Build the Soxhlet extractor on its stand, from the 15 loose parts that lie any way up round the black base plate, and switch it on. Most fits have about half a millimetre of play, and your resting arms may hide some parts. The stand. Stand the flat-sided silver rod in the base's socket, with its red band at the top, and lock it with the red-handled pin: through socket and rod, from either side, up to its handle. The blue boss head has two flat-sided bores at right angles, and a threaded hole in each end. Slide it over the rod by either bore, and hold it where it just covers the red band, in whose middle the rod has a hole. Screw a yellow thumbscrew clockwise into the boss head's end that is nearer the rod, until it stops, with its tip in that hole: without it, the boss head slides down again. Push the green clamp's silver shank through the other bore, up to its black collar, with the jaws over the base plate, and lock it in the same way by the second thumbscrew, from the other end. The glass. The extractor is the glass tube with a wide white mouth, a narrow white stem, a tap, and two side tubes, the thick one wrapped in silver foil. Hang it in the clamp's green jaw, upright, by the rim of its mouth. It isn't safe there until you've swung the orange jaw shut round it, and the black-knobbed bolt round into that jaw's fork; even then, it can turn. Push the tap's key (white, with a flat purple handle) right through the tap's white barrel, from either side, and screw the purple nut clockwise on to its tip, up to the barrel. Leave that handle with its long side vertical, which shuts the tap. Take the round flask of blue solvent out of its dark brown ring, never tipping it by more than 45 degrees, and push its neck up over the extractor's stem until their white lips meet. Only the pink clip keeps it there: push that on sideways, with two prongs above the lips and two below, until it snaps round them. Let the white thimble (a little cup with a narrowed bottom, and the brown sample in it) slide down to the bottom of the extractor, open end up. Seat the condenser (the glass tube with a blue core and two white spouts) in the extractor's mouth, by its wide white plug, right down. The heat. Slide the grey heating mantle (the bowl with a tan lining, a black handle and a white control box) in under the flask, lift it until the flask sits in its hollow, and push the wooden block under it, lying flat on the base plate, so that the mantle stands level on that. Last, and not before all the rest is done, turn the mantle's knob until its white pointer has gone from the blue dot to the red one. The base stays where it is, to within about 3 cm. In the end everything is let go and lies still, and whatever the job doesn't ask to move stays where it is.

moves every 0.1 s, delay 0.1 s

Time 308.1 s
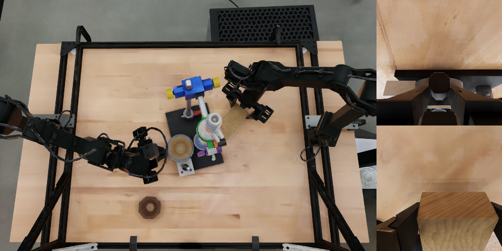C578 R545729313486596478577497436060 L477727275568571518474501597022

R496500504501502501490
R497500504501503501490
R497500504
R497501505500502501490
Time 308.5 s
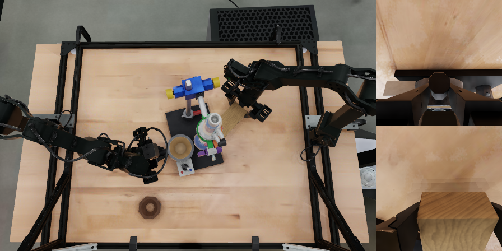C578 R544729314484596479574498433060 L477727275568571518474501597022

R496500505500502501490
R498500503
hold
hold
